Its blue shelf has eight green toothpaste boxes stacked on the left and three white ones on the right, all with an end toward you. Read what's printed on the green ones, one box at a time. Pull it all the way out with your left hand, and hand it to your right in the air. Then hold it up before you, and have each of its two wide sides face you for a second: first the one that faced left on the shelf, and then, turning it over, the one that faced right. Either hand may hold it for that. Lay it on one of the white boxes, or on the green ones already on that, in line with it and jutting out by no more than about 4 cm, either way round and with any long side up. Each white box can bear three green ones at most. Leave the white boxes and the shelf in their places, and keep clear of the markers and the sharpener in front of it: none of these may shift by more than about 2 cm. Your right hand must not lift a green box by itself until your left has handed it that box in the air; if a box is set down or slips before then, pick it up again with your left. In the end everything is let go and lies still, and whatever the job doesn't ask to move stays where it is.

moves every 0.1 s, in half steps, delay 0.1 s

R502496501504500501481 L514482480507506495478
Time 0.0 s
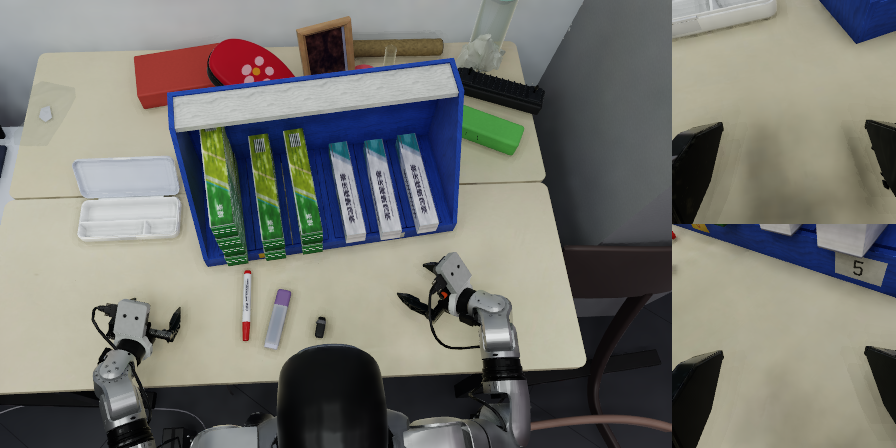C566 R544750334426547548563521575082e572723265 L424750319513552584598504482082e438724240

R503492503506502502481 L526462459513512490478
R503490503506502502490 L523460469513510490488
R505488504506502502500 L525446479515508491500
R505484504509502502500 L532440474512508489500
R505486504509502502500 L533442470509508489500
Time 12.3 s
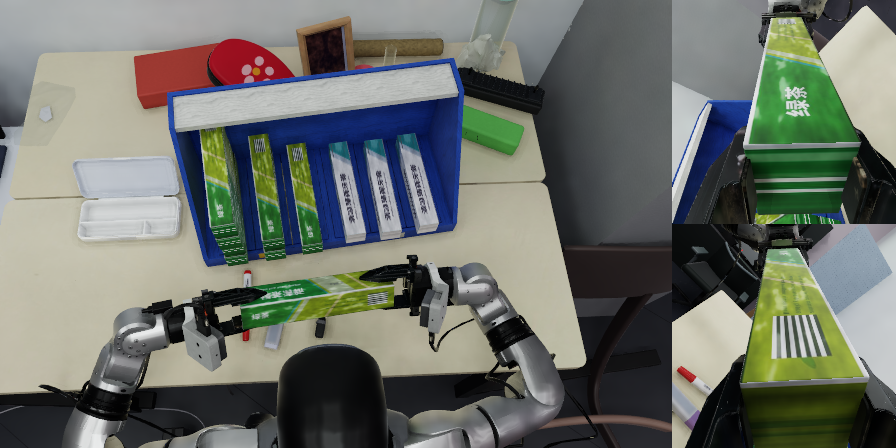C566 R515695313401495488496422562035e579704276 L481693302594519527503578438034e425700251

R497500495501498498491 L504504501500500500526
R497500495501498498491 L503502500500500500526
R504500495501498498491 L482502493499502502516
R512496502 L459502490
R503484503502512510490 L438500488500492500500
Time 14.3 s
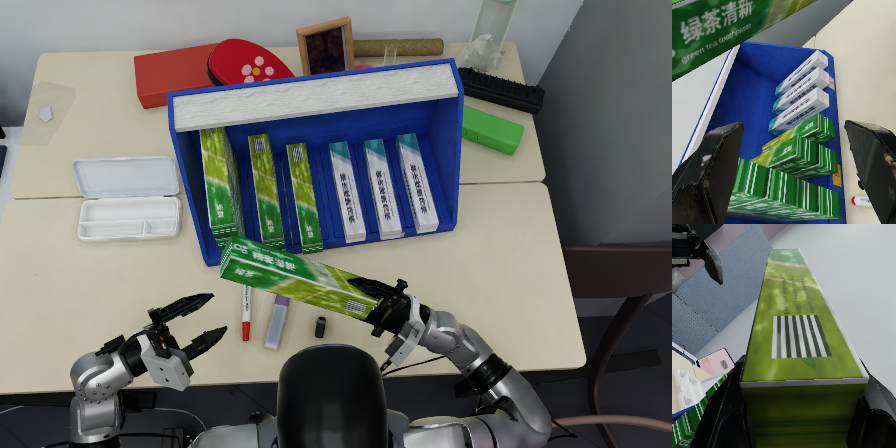C566 R509689310414453521551427546034e576718266 L464696300582518554521579442058e429707236

R504512495513504521490 L500504500
R501508496542524499490
R499504494572548484490
R503498497595566479490
R501502498598572475490
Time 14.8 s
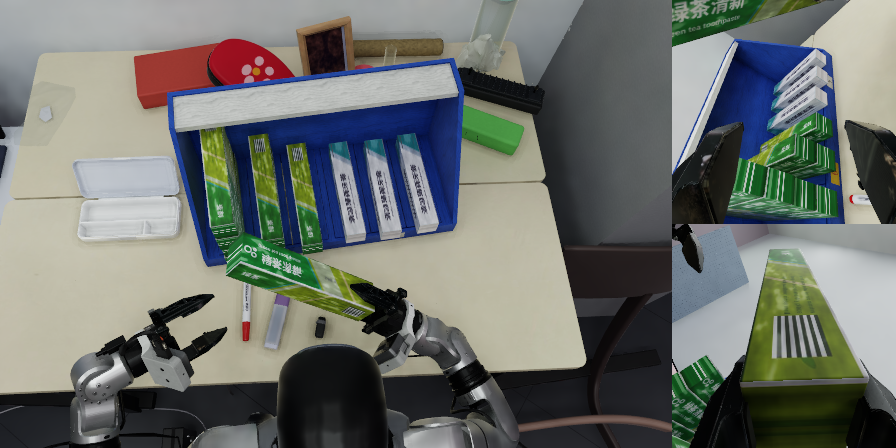C566 R510690309420444520558419502034e566728264 L464696300582518554521578442058e430707236

R500502497600574473490
R498502496601572471490
R500504497599572470490
R498504499599574470490
R500502497565548481490
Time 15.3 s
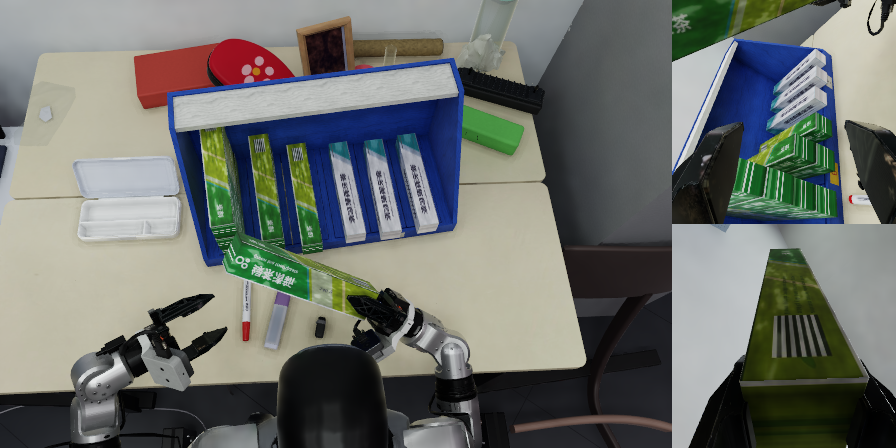C566 R510690307420444523519441422035e557734261 L464696300582518554521578441058e430707236

R497498495533522491490
R498496493510502500490
R498496493
R496496492
R497496495
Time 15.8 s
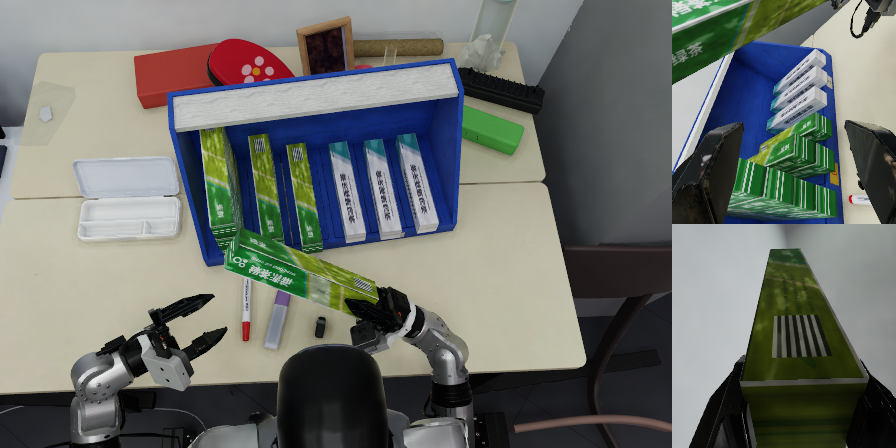C566 R510691307420445523508452413034e554735260 L464696300582518554521578441058e430707236

R495498493
R497498495
R498498496
hold
hold
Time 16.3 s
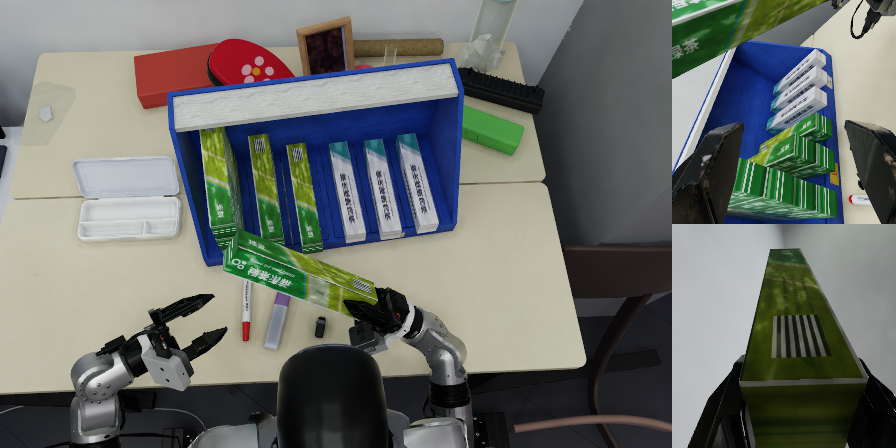C566 R509690306420444522510452413036e555735260 L464696300582518554521578441058e430707236

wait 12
R500500500465476508490
R500500500430450515490
R501500498409432523490
R503496497403428527490
R502494494402426528490
R504492495403426530490
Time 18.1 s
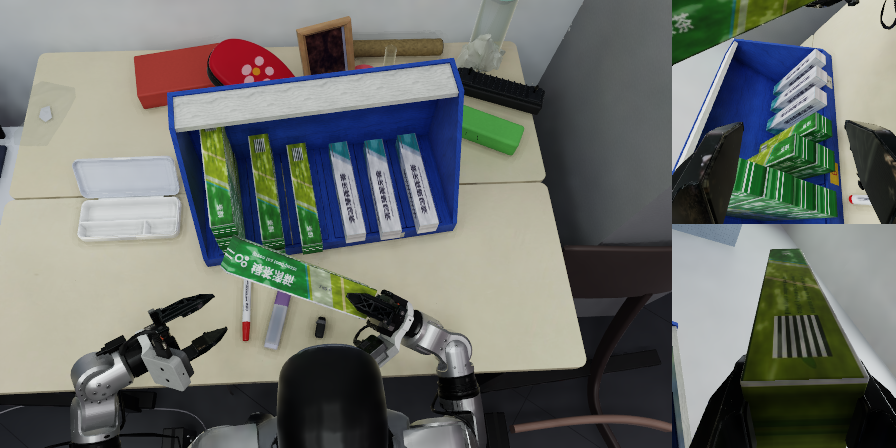C566 R509691308418447522546417469034e561732262 L464696300582518554521578441058e430707236

R504492498402428531490
R506494502401430530490
R506494502399430529490
R506494502401430530490
R506490499402430531490
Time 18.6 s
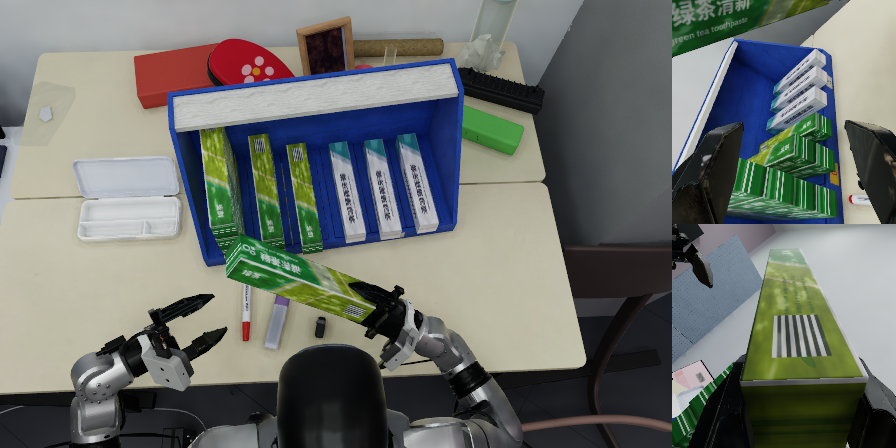C566 R509692310417447519553438558036e571723265 L464696300582518554521578441058e430707236

R506490499402430531490
R507490501403430530490
R507490501403432530490
R507490501403432530490
R504490501405432528490
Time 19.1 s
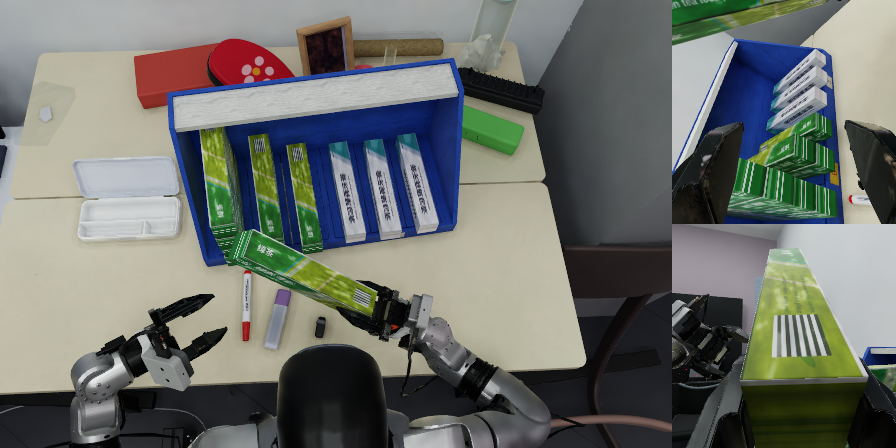C566 R508695311419445519514512598036e577715268 L464696300582518554521578441058e430707236

R504488501441456522490
R506488499477482512490
R506486499
R506486499509500502490
R506488499509502502490
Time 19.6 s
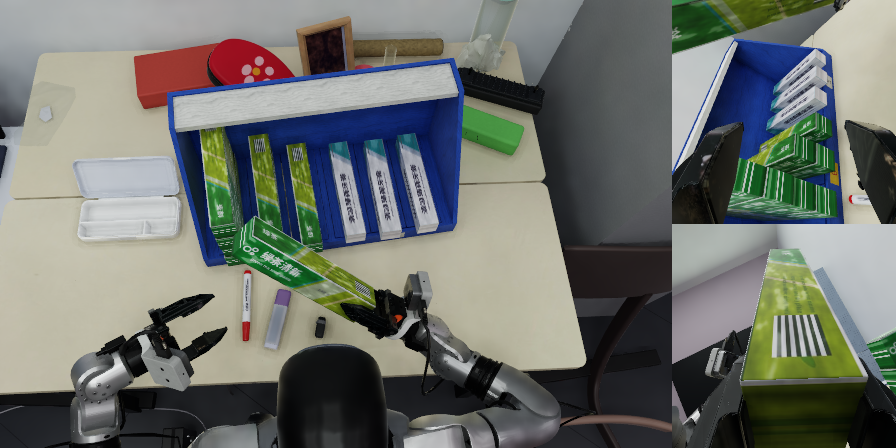C566 R507695310420443520493541591036e579711269 L464696300582518554521578441058e430707236

R506488499509502502490
R507488501507502501490
R503492500506502499490
R503496500
hold
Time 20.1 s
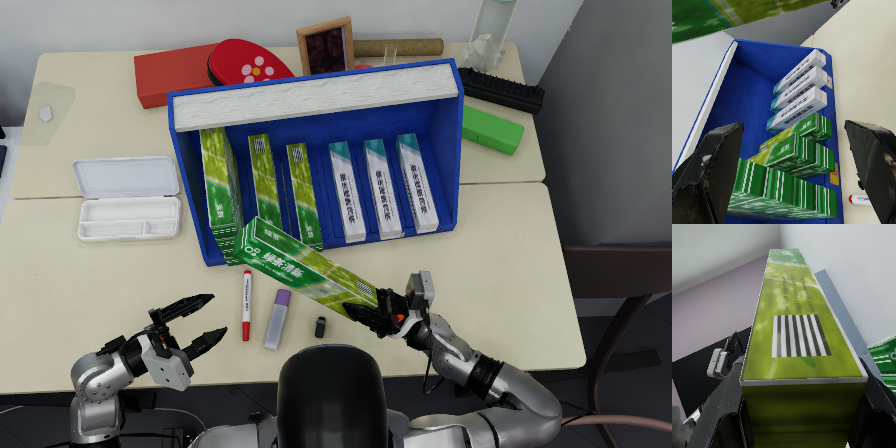C566 R508694311421442519494538592036e580710269 L464696300582518554521578441058e430707235

hold
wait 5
R512504510499514492490 L498502509495488491500
R524508517497526482490 L495502519490478481500
R534510525497536475490 L493504528487472474500
R537506528499536476490 L491504534487470474500
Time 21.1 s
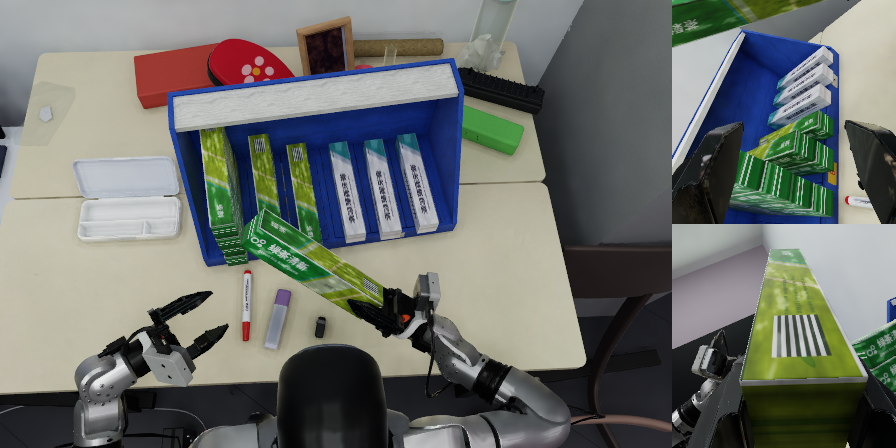C566 R512696313418451530510540591036e582706266 L464696303578514561533573441058e430708234

R539508532501536477490 L490508538486470473500
R541510536501538477490 L491512539484470472500
R542514540500538474490 L489512542484470472500
R545516542500538474490 L489512542486470473500
R547520546499538476490e503482490 L487512544486470473500
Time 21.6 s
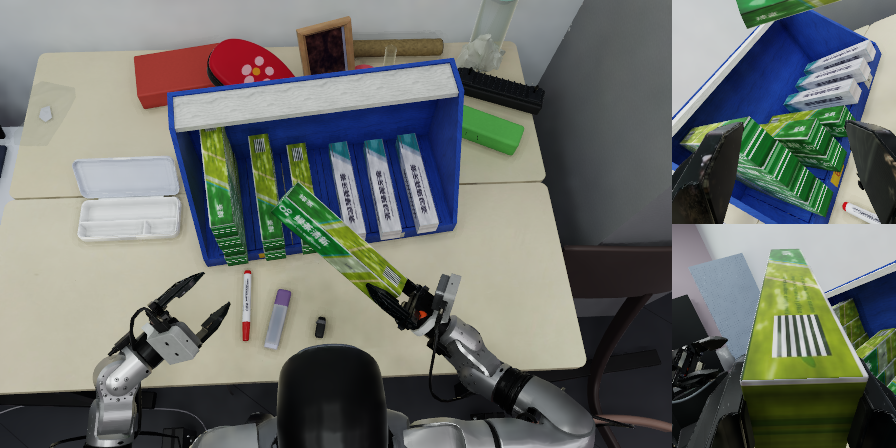C566 R522700321422469554543536583036e585697262 L461698312564506577560557445058e430708234

R549524551499538476490e501492493 L489514545486470473500
R550528559500538474490 L489516545486470473500
R550532562499536473490 L489516545487470474500
R552536566497536475490 L489518542487470474500
R552540566496536476490 L490518541488470477500
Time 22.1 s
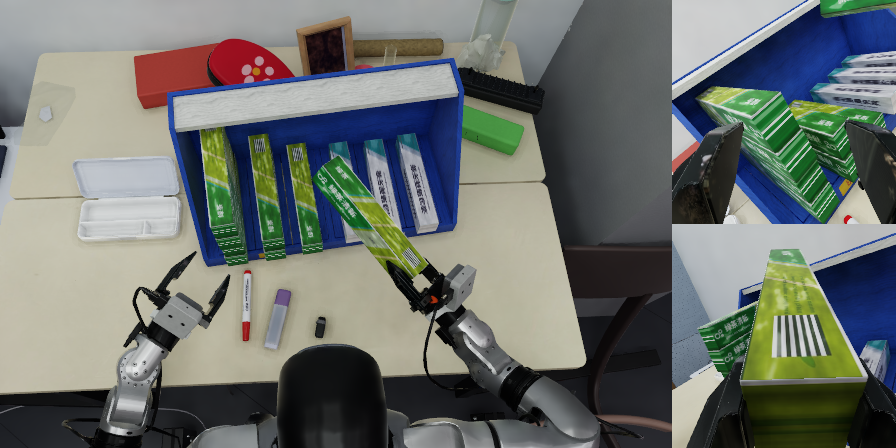C566 R533706332435483574569527567036e585696262 L459700323545502589582539457058e429709238

R536532548497526482490 L494516526490480484500
R536536548495526481490 L497514523491482485500
R538538554495528481490 L495512525493478484500
R535534549496524483490 L499510520493480486500
R536540550496524483490 L502512517491480485500
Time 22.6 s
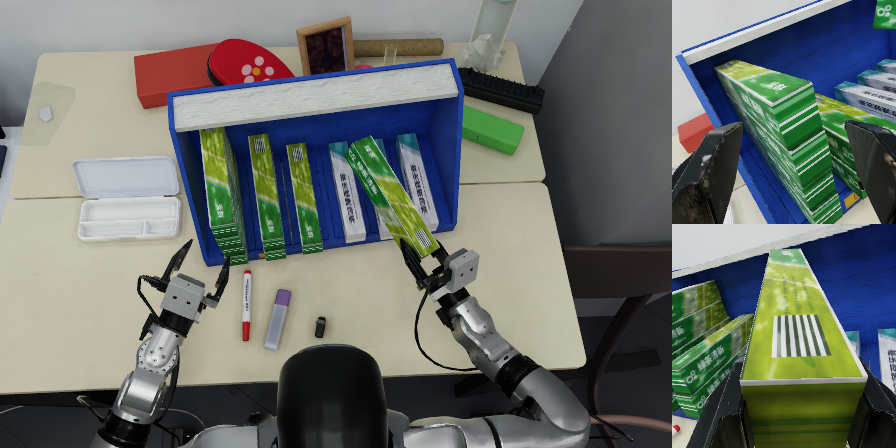C566 R541713343449493586584519551036e583700266 L457702329530503595592524470058e429710244

R538544554495526481490 L503510518491476485500
R535538549497524482490 L503508515495480488500e497498526
R536544550495526481490 L507514511492478488500e498500527
R535546555495526481490 L507510511493476486500
R532542552496524483490 L509506508496478486500
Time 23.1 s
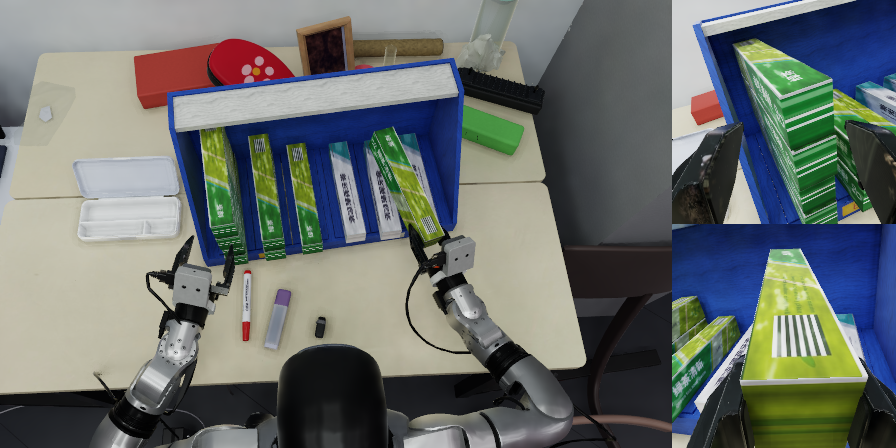C566 R546722353463501593593511536036e580706271 L458703333513505599598513486058e428711250

R531538544496522483490 L507512504493480489500
R526534537496520486490 L510508500495482491500
R523528532497518487490 L511504499498486493500
R520522526499514489490 L508506499497488495500
R518516522500512490490 L507502501498490496500
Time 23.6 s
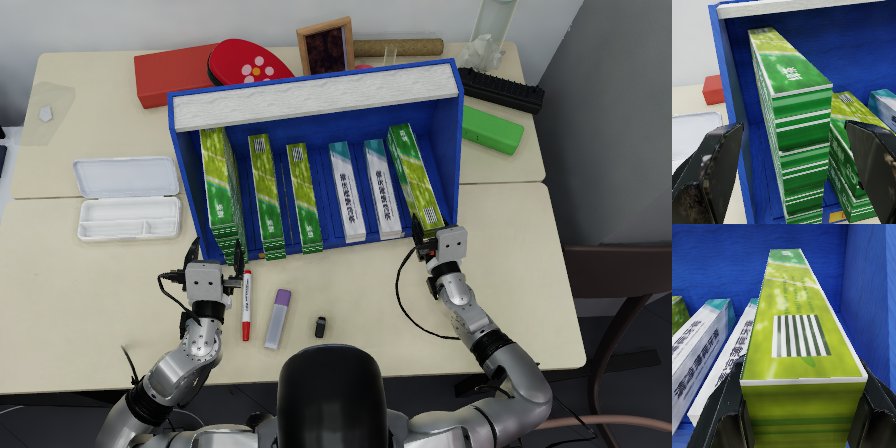C566 R550730360475508597597504524036e576711276 L459705334500509600600505499058e430714257

R513510521501510493490 L507500501500492497500
R512504517502508494490 L507500498
R509502515501504496490 L510500498500490497500
R504500517 L514498496499484494500
R503502518 L518500494498480490500e517512545
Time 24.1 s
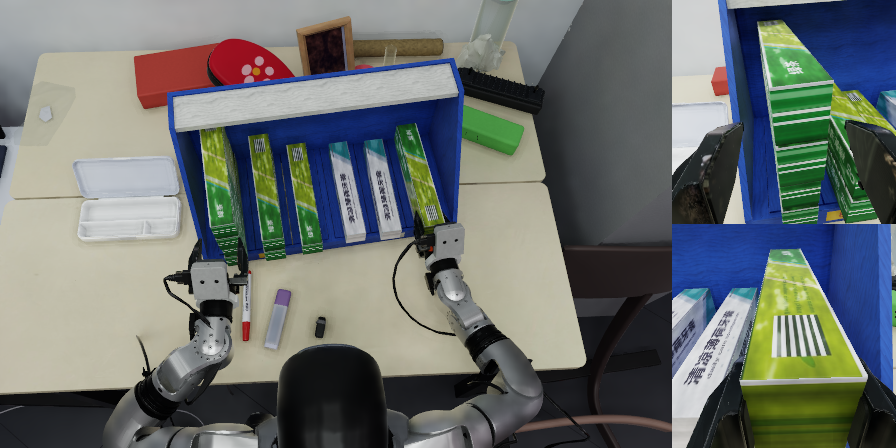C566 R552733362480510597598501520036e574713278 L460705334492510599600502508058e432716261

R500502518 L516504493496480492500e520510542
R503498513 L512504495497488495500
R504496508 L508502496
R503496505 L504496498
R503496505 L506492499
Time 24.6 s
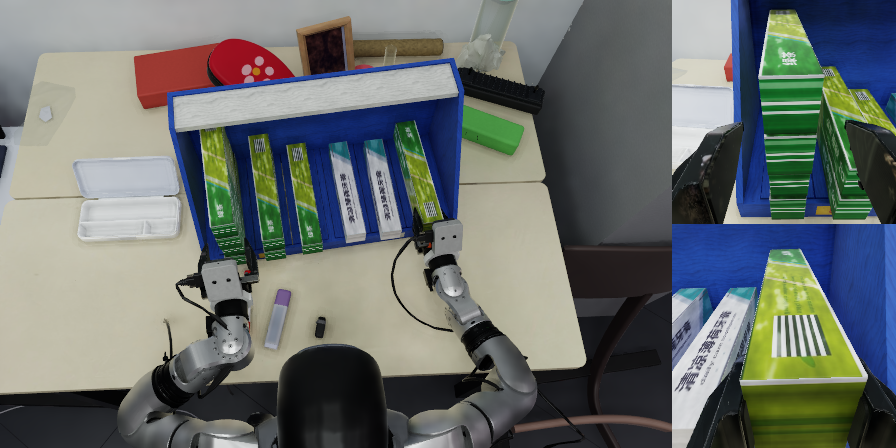C566 R552734364480509597598501520036e573714279 L462706334483514598599499517058e434718267

R503496505 L504492501
R503496505 L504492501
R503496503 L503494500
R502496501 L503496500
hold
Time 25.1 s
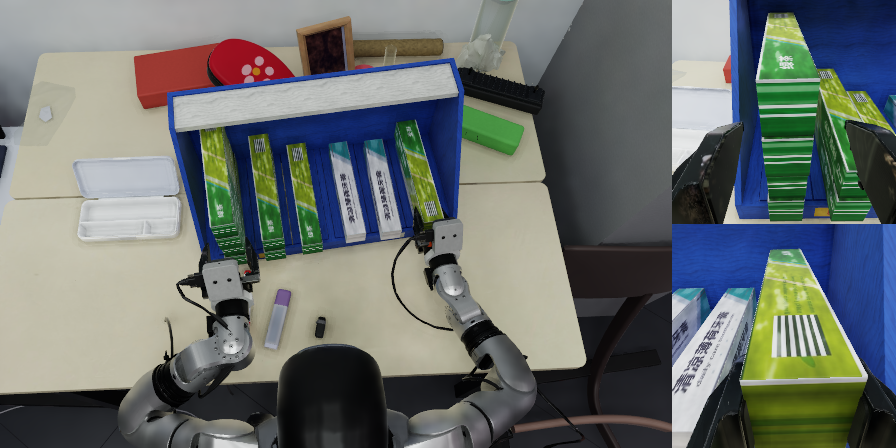C566 R552734364480509598598501520036e572714279 L462705334484513598599499517058e435718268

hold
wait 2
R502500504503500500490 L491502524502498501500
R504504508504500501490 L482504547502496501500
R506504508504502501526 L476506563
R503502505503500500526 L480506566
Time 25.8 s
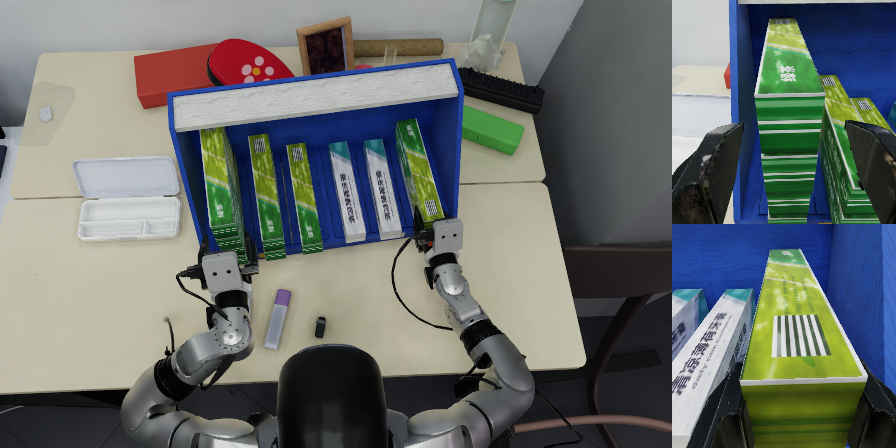C566 R552734365480506598598500520044e572714279 L460706340482511598598499518058e435718270

R504504493500500500516 L484504554
R504512483 L486504543
R506508464 L491502524500500500465
R510506454 L495500512501500498465
R510500441 L499498504501500498479
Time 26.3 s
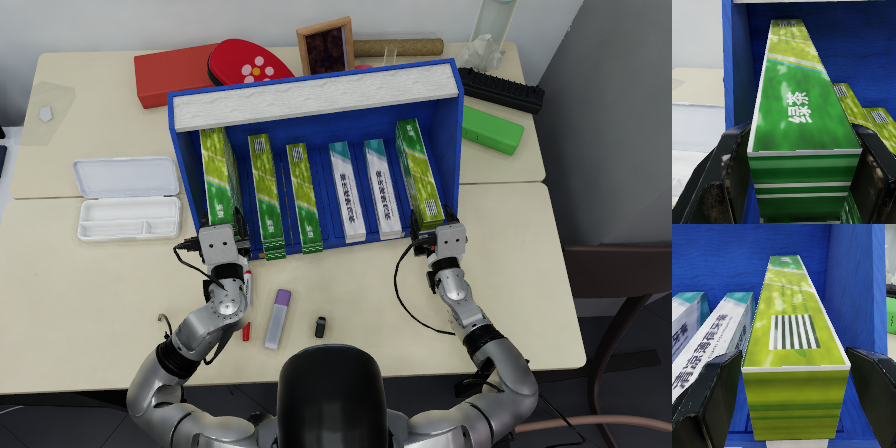C566 R554734361480506598598499520060e574713276 L458707348482512598598500518037e437717274

R508496437 L499496502501500498488
R506486443503488500500 L499488494501500498489
R502480450510478498500 L502478488501500498490
R501478454514472496500 L508476462501500498490
R500478456515470494500 L511476442
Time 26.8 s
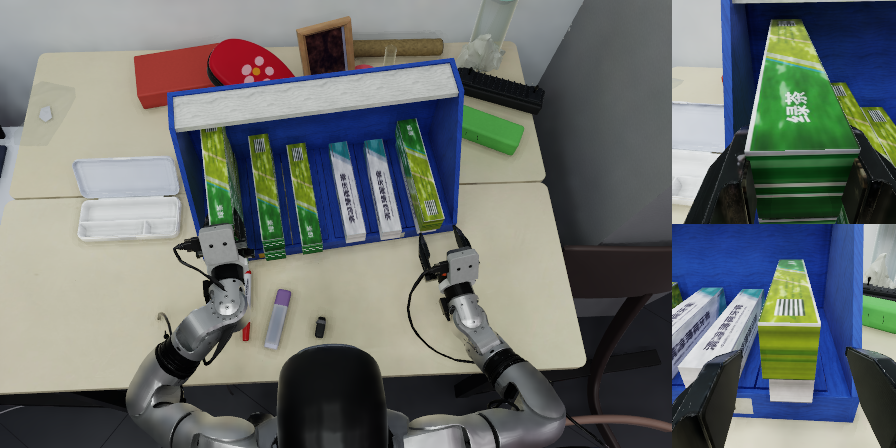C566 R556730349470502595595496530060e581708268 L459706346482514597598500518034e436717272

R497476459515470494500 L514472429507500501490
R498478462514470493500 L516470427510500500490
R498478465514472493500 L495474449512516505490
R498478465514472493500 L474480471511532509490
R495480465514472493500 L465474486514538511490
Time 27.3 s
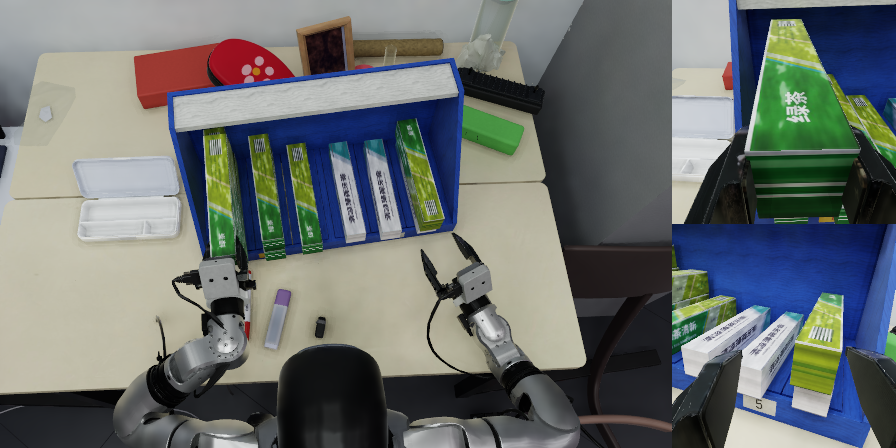C566 R553722341447491584584486552060e583705264 L459706333490513599599503510034e432715263

R494480467512474492500 L474454494521540512490
R493480468512476492500 L477450497524536515490
R491480470512476492500 L477452494524534517490
R490480471514476493500 L485458490523534519490
R490480471514476493500 L490462487523532522490
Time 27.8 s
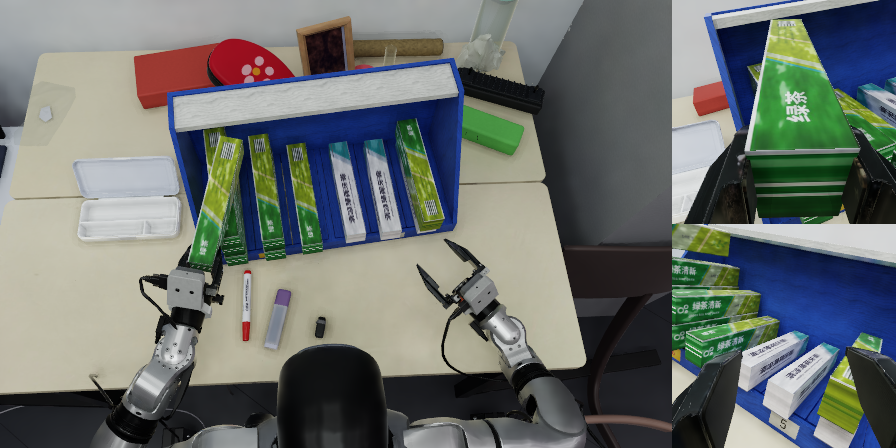C566 R547715334428485567568473568060e584702263 L455702330519505598597513480034e428711246

R487480471514476493500 L498466480522532523490
R485478475515476491500 L505470475522532523490
R483478476515478491500 L511474470522532523490
R483480476515478491500 L517478467524532525490
R479482475513478490500 L523482462523534526490
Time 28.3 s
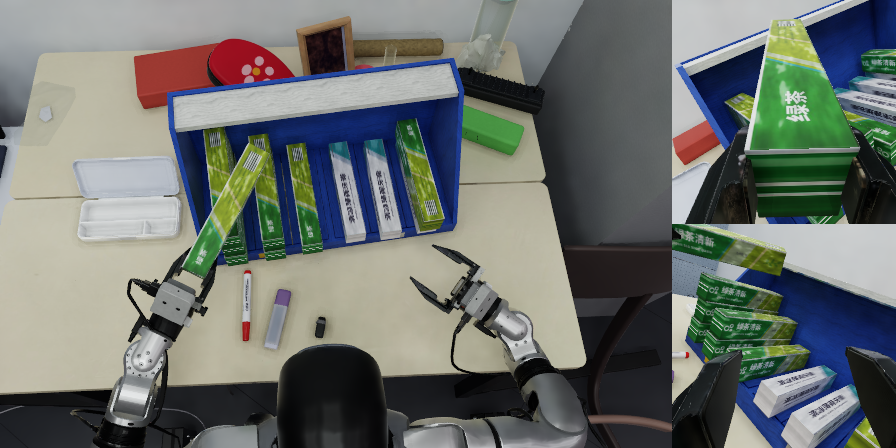C566 R541708328414482548551458575060e584702264 L457699324544498590585533459034e429711240

R476482475513478490500 L527484460521534528490
R476486475513476490500e497506503 L531484459521534528490
R475484474515476491500e496510505 L533484457521534525490
R475484477516478490500 L531484456519536524490
R474484478516478490500 L531484456518536522490
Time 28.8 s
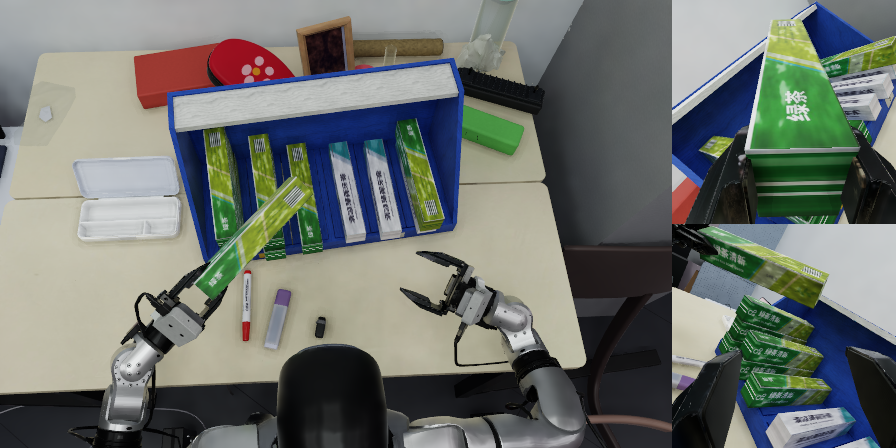C566 R534702322405484527531443576060e583702266 L464698315567499574563555445034e430711238

R472488480515478491500 L529484459517536524490
R472490480515478491500 L530480460517538524490
R472492480515478491500 L528478463515538523490
R478494482514480493500 L522478467512534517490
R486498489507486495500 L513482477508524509490
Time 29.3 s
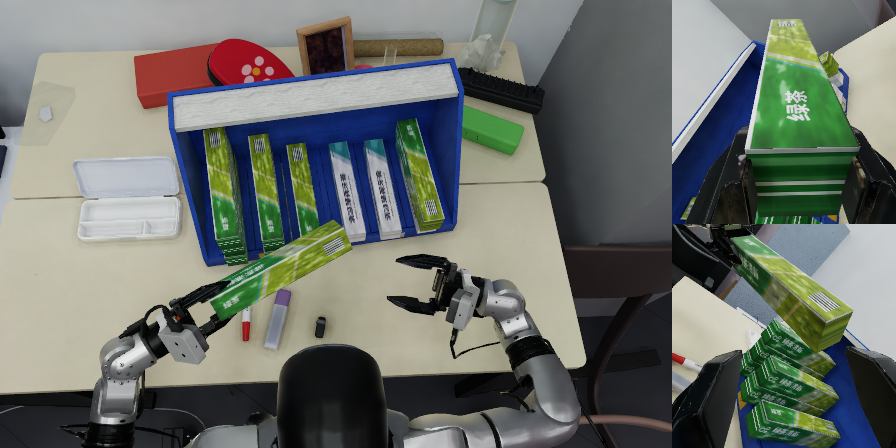C566 R526698317401489506512429570060e582702270 L471696307585508552532571437034e429709241

R489500491505488497500 L510482482506520508490
R489500494505490497500 L510482485506520508490
R491502495505490497500 L511484483506522508490
R494504498503492497500 L507486488505518504490
R494504498503492497500 L506488489503518505490
